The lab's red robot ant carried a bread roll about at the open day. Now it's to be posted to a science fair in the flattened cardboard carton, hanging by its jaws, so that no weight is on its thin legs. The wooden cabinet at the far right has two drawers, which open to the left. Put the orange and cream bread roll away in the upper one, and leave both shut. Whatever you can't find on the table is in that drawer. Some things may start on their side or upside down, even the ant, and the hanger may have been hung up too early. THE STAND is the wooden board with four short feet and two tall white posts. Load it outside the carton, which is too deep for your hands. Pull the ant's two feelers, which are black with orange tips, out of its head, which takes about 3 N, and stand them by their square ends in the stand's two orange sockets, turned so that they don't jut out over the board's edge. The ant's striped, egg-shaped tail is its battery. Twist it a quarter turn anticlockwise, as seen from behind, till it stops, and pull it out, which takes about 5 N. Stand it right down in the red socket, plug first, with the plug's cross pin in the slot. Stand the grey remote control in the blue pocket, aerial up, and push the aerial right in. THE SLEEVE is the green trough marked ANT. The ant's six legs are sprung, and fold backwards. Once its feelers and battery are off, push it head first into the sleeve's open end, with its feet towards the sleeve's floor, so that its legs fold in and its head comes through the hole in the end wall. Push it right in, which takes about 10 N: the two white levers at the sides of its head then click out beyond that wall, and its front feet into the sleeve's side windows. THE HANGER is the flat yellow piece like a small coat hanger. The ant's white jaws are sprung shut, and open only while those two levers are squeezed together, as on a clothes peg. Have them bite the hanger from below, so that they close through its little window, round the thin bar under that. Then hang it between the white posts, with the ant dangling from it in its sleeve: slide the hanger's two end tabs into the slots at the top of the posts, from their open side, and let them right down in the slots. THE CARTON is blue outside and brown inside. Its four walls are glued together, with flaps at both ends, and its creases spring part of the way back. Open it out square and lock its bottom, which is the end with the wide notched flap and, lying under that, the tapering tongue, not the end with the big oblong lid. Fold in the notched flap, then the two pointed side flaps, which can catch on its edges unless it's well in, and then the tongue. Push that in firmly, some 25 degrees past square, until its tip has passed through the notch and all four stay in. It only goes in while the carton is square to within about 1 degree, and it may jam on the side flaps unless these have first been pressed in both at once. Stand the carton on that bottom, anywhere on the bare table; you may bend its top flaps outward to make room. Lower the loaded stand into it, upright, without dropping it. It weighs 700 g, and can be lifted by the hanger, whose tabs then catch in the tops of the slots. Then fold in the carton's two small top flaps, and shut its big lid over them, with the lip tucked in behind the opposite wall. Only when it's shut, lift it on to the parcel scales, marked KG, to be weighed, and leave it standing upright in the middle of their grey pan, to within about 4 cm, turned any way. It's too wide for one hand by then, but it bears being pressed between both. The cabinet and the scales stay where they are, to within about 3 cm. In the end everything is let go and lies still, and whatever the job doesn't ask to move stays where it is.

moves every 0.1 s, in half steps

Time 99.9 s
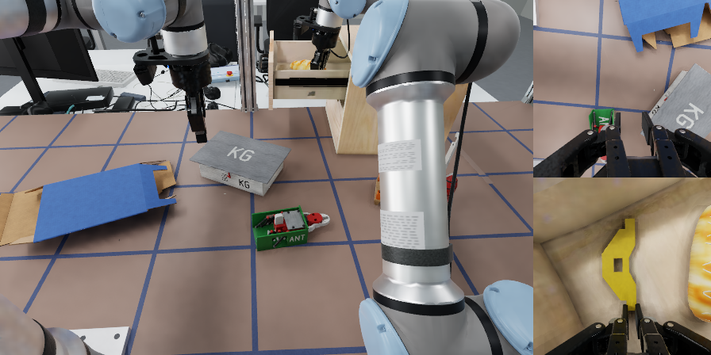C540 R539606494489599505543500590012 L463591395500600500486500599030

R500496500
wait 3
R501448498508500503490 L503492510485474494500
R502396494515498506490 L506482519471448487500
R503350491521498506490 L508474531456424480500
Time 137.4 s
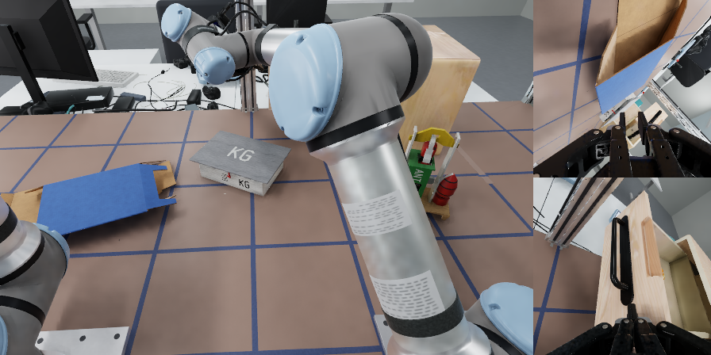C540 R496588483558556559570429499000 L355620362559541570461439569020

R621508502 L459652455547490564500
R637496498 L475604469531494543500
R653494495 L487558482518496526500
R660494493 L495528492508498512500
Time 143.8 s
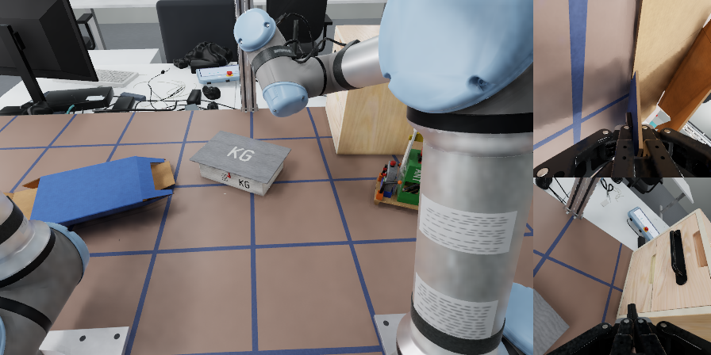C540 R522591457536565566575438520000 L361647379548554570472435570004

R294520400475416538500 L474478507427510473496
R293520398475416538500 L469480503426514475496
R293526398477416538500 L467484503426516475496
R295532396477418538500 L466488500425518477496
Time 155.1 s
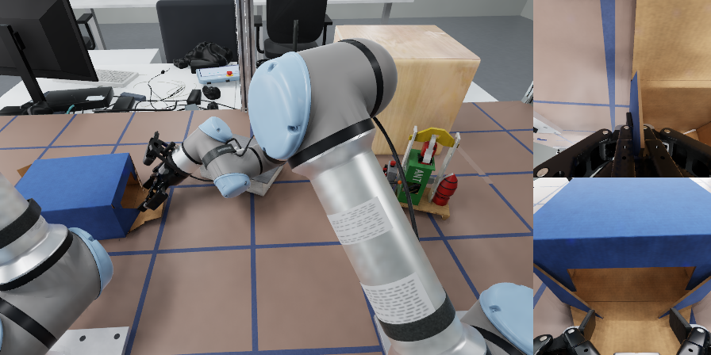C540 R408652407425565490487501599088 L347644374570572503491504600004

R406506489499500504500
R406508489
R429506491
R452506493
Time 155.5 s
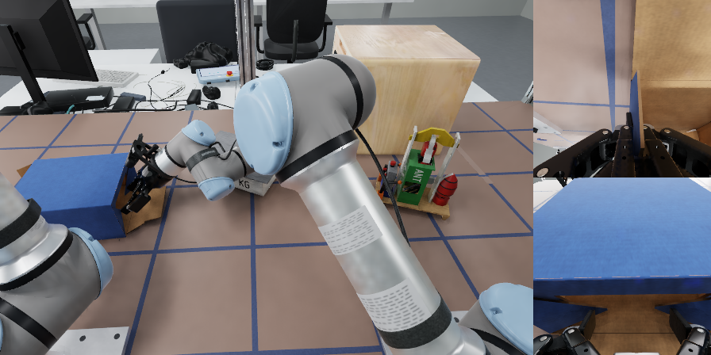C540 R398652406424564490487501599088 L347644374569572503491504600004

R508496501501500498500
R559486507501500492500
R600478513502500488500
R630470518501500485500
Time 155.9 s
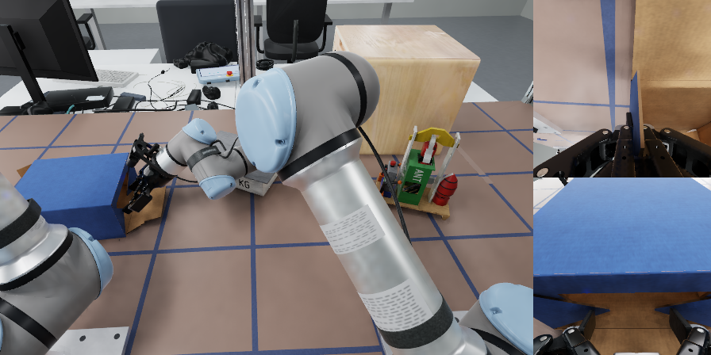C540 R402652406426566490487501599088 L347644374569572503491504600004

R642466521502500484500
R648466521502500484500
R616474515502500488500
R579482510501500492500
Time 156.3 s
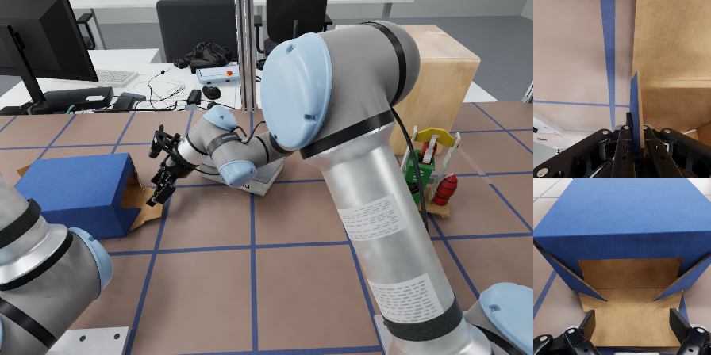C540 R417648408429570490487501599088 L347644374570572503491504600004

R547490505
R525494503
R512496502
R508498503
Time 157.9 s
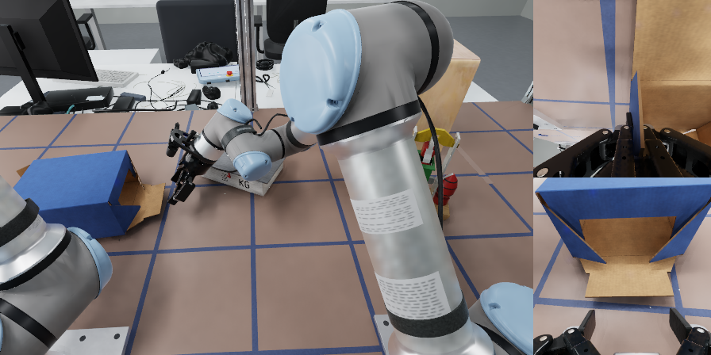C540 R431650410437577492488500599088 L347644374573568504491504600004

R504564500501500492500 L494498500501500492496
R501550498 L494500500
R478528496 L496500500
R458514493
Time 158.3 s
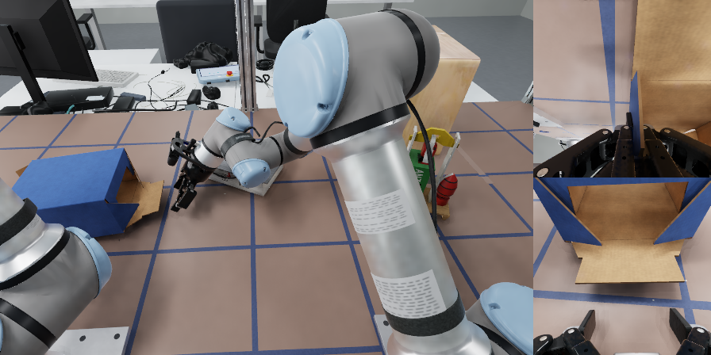C540 R431656410439579493488500599088 L346644374575566504492504600004

R439506492 L500500500499500502496
R427502490 L500500500500500506496
R441502493 L502500501498500510496
R458504493 L504500500498500512496
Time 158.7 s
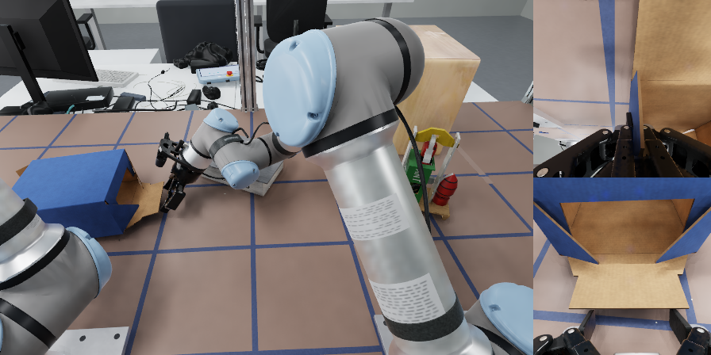C540 R424656409439579493488500599088 L346644374574567504491504600004

R470494495499500504500 L506500500498500512496
R476484495499500508500 L508500501500500513496
R476474495499500508500 L506500500498500510496
R474466497500500506500 L506500500499500508496
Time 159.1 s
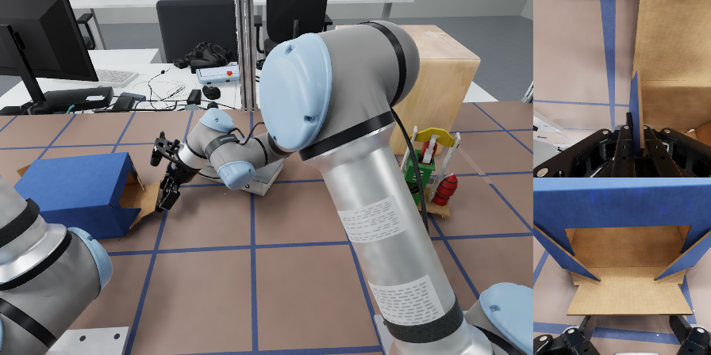C540 R421655409437578493488500599088 L346644374571570504491504600004

R470460495
R465454496
R453452493498498510500
R445452492498498516500
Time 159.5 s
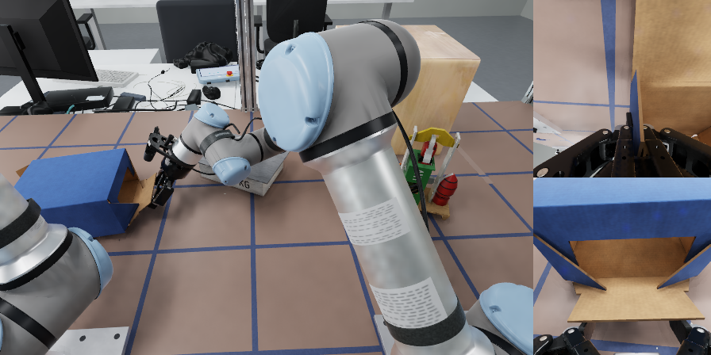C540 R417650408436576492488500599088 L347644374570572504491504600004

R434456493495498524500
R426462492496500528500
R424476491495500530500
R423484489496500533500
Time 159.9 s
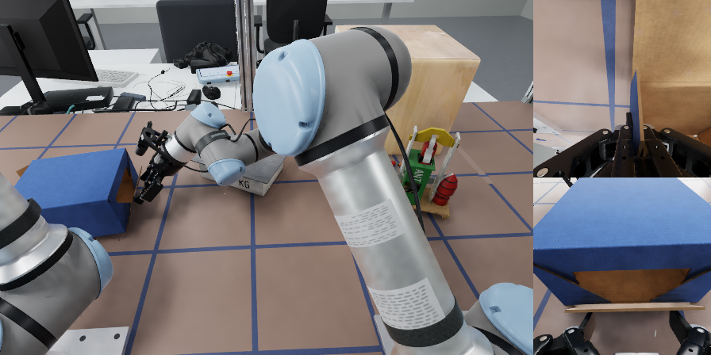C540 R409645408428569491488500599088 L347644374569572503491504600004

R428494488496500533500
R434500488495500530500
R442508489496500522500
R448512491497500514500
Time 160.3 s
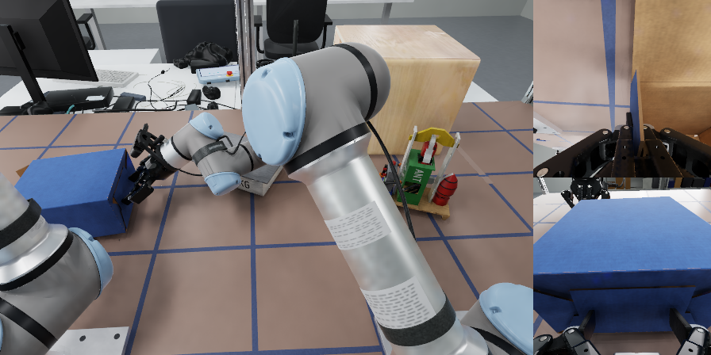C540 R402644407421560491489500599088 L347644374569572503491504600004

R450516490499498508500
R452518491
R464516493
R475512493
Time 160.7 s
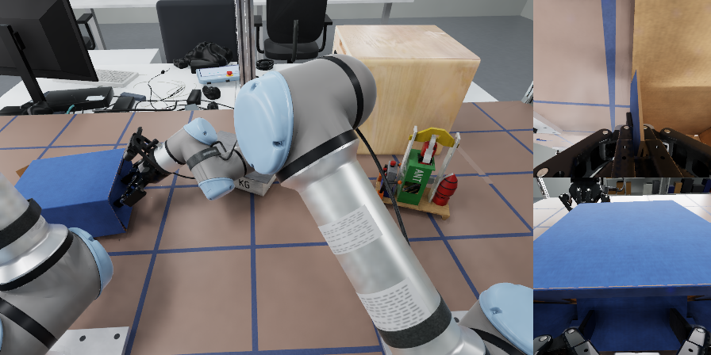C540 R396646406419557490488500599089 L347644374569572503491504600004

R523506500501500498500
R566498505
R607494510500500494500
R633484515500500494500
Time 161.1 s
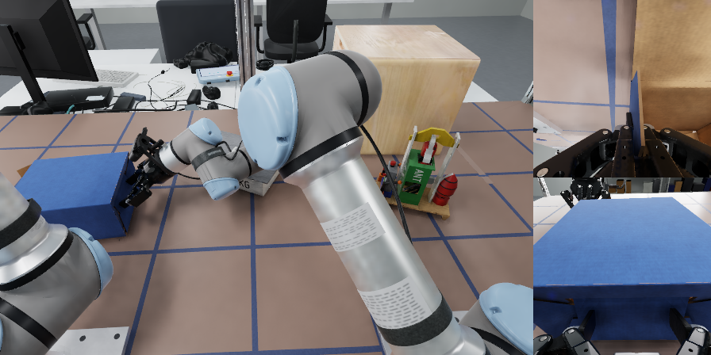C540 R401646407419558490488500599088 L347644374569572503491504600004

R646482516501500492500
R651480518501500492500
R615484513500500494500
R580490508
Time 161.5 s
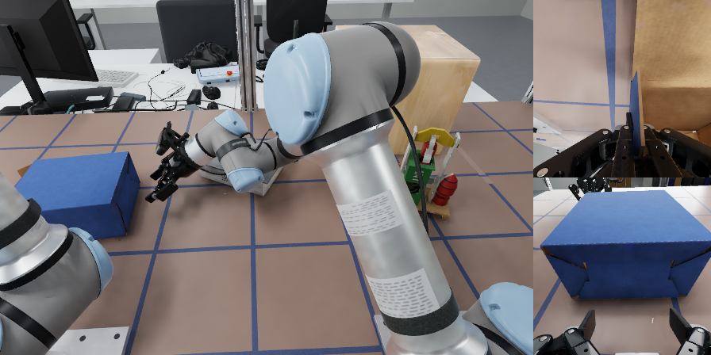C540 R418644409421561491488500599088 L347644374569572503491504600004

R545494504
R523498500
R511498500
R504498500
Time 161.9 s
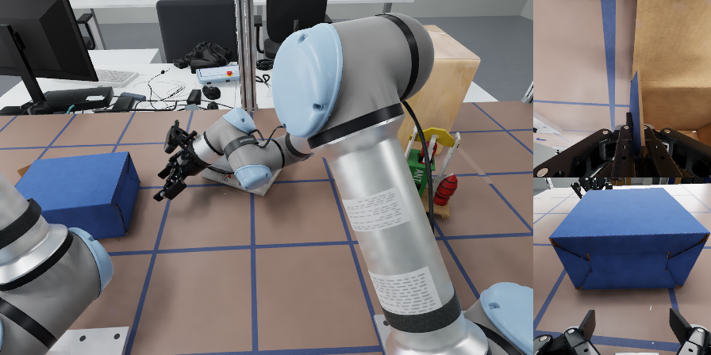C540 R422643409422562491488500599088 L347644374569572503491504600004

hold
hold
hold
hold
R528456504500500500460
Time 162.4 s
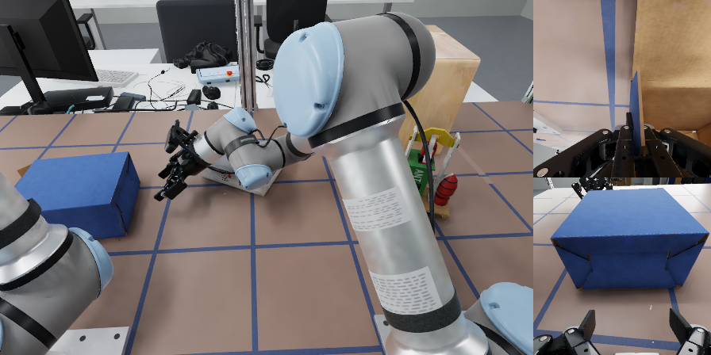C540 R422643409422562490488500599088 L347644374569572503491504600004

R557412506500500500460
R590372506503496499460
R612346503507490498490
R626340493512480496460 L523468513514514503496
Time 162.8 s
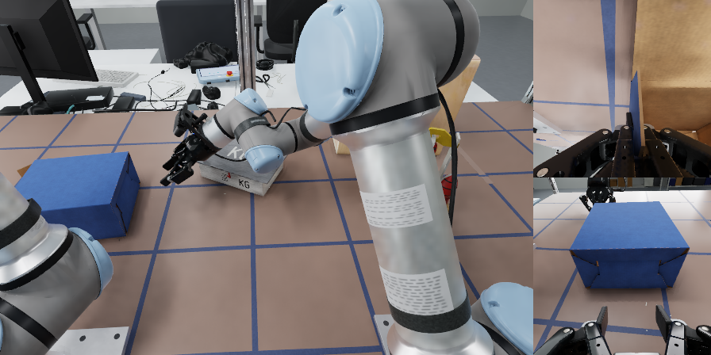C540 R429632410422562490487500599062 L347644374569572503491504600004

R636342484517472495460 L547436524530528507496
R645346473524462494460 L571414539545546510496
R649348466527454491460 L591402549556558515496
R653350461531450490460 L606392559565566515496
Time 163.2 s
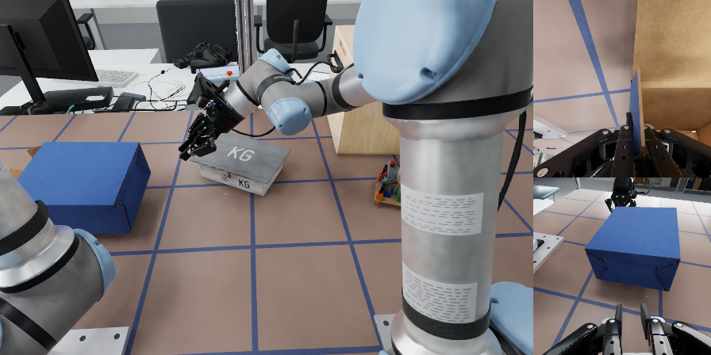C540 R448611408426565484472491596019 L354635378567574504507488599004

R656350458532446488474 L618384567568570517496
R656348458534446489488 L625378572570570518496
R659348457534444489491 L630372574572572518496
R659348457534444489500 L637372574570570518496
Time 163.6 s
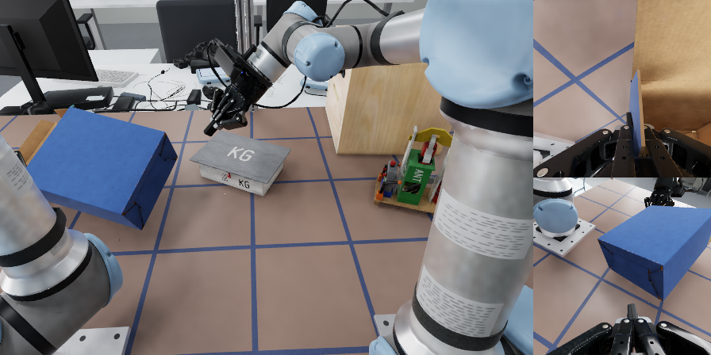C540 R465595404432570479454482587000 L366623385563577507533465588004

R660350455534444489500 L641372574568568517496
R660350455534444489500 L643374574566566518496
R660350455534444489500 L645374575566566518496
R663358456536442490500 L653384572566566518496
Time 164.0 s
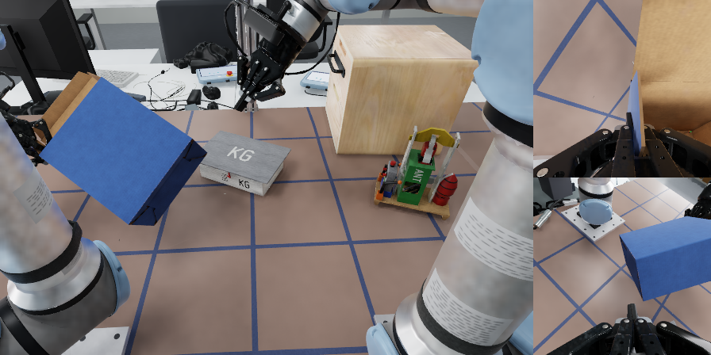C540 R486575398442577474432472568000 L384606395560579512560446558004

R668366456536440490500 L660392570567566516496
R677384453538436489500 L667402566567568516496
R686400452541434487500 L672408566567568516496
R696414449542430486500 L676414559567566516496
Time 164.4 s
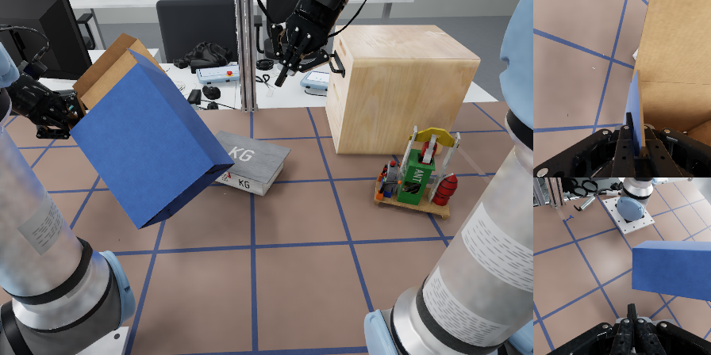C540 R507560393453584474416467543000 L403594404558579517576439523004

R700426448543428486500 L680418554567566516496
R705432448544428484500 L685422547567566516496
R707436449544428484500 L689426542566566518496
R707438449544426484500 L693434533564564517496
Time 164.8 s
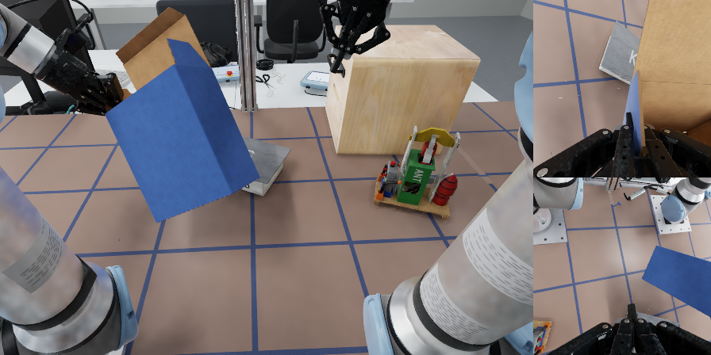C540 R529553387464590477407466514000 L422586410558578523581443490004

R707440447544426484500 L695440525564564517496
R707440447544426484500 L698444518563564515496
R709440447544426484500 L700448512563564515496
R658456460534444489500 L702454502563564515496
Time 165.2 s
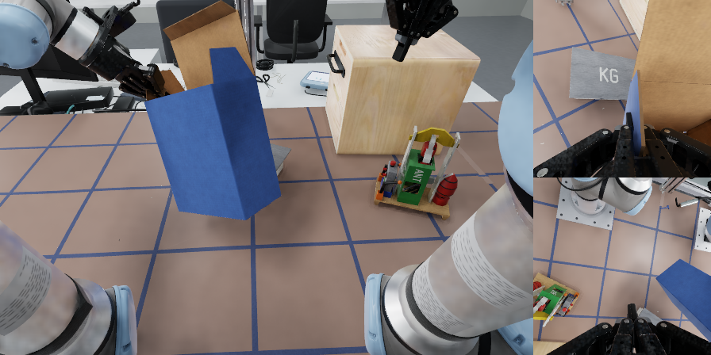C540 R554546381475596486406473479000 L445579413559576528578456455004

R609470472522462491500 L704462497563564515496
R559484484513478494500 L703470488563564515496
R531492492506490496500 L705476482563562515496
R514498497 L703488477556558515496
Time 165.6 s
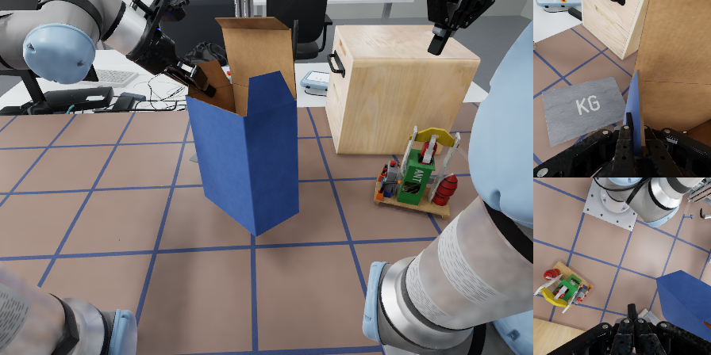C540 R566542378480598492410479462000 L469574414562572531564477427004

R507500498 L701498474551552512496
L700516472541542511496
L700532474531532507496
R483506494 L693556475521522506496
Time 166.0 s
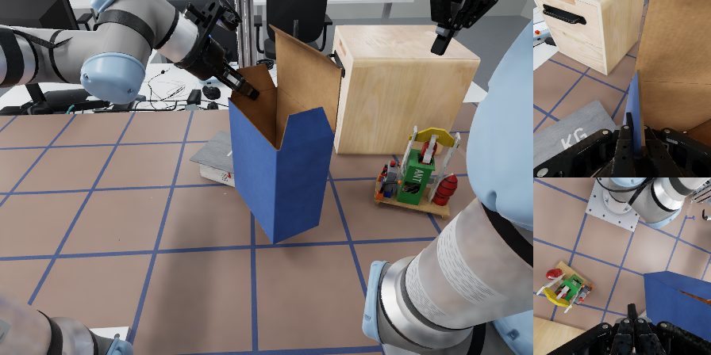C540 R567542378481598492410480461000 L496575411565569532547497412004

R464512487 L685574479514514503496
R447518481 L673594481508508501496
R435522474 L664608482506504500496
R429524472 L629598486
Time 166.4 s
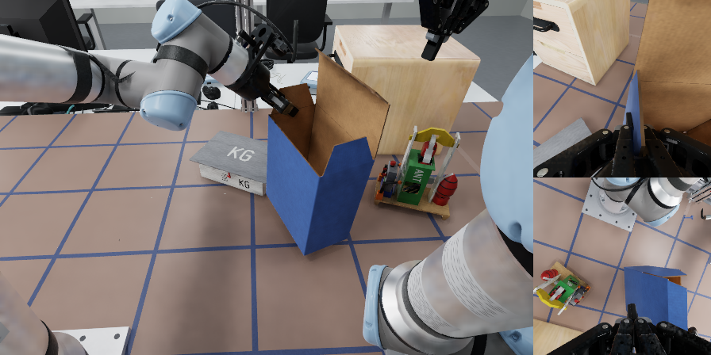C540 R562544376482598492410480461000 L517586409566568532543502410004

R426526470 L596582489
R426526470 L565564492
R426526470 L543552494
R443520477 L525536495
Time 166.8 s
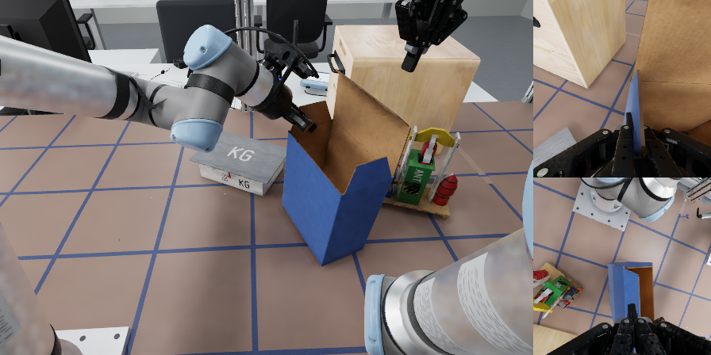C540 R554547372482598492410480461000 L526594408566568533543503410004

R459512483 L517524495
R476508489 L508514495
R485504494 L504508495
R492502497 L503506497
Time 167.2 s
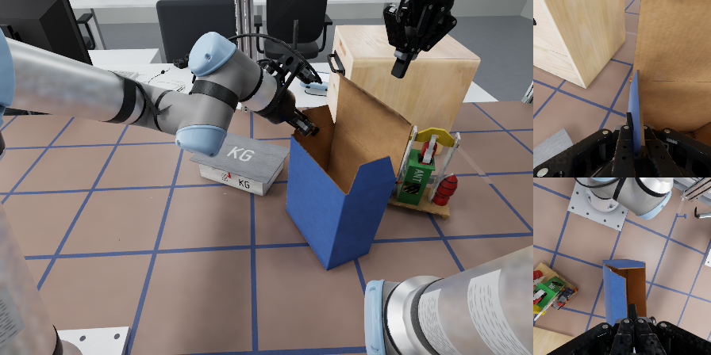C540 R550548371482598492410480461000 L527596408566568533543503410004

R494500498 L501504496
R496500499 L501504496
hold
hold
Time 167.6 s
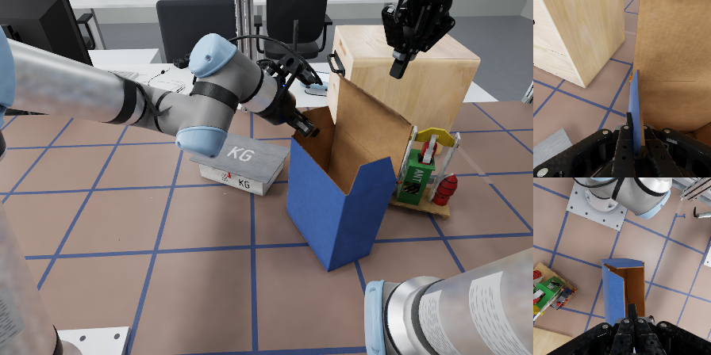C540 R550548371481598492410480462000 L527597408566568533543503410004

hold
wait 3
R480540490502498501500
R461582479504498501500
R470612484
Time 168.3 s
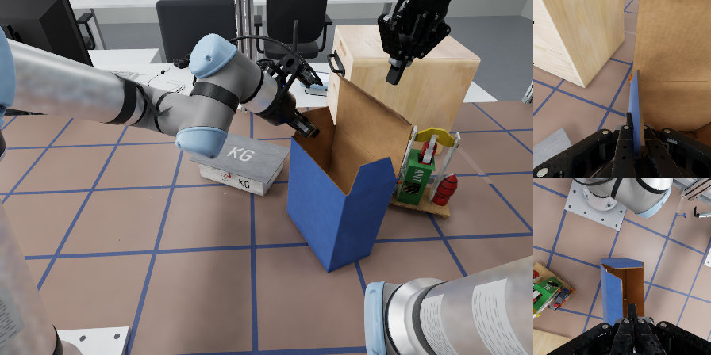C540 R549550370481598492410479461000 L527597407566568533543503410004

R486630493
R526606510
R561576525
R589552537
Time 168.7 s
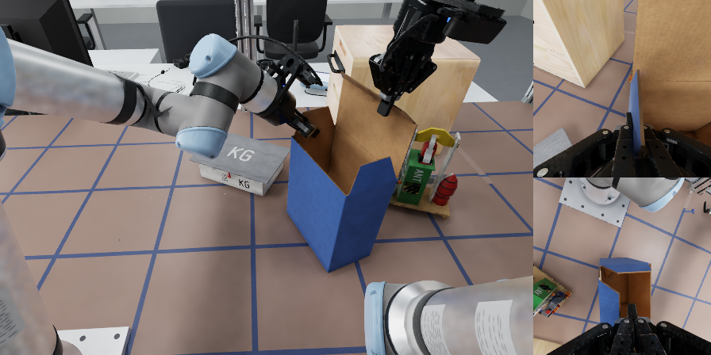C540 R549565370481598493410479461000 L527597407566568533543503410004

R605538545
R612534548
R615534551
R588526539
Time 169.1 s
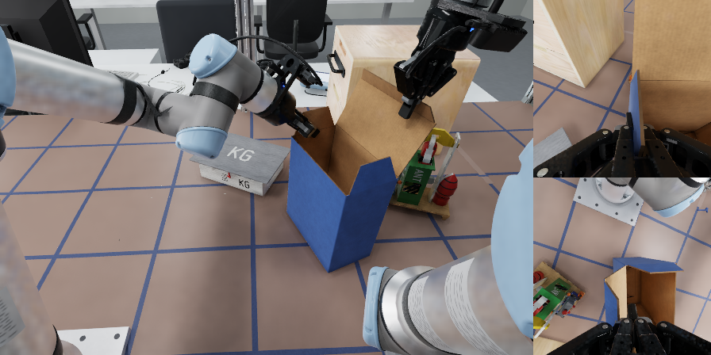C540 R562569376481598493410479461000 L527597407566568533543503410004

R562518527
R432568464
R313622407
R320616382
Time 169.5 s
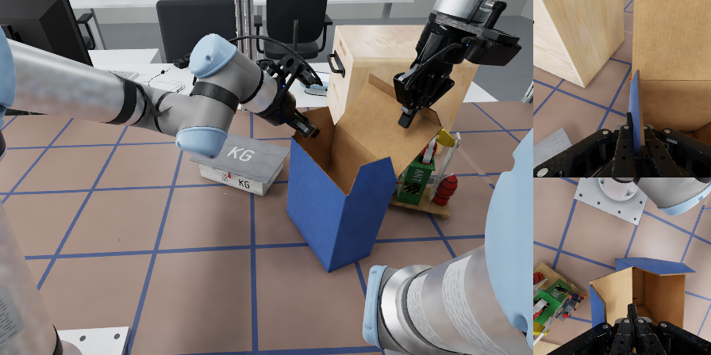C540 R558576374481598493410480461000 L527597407566568533543503410004

R364592373
R437558376
R490530388
R507516417
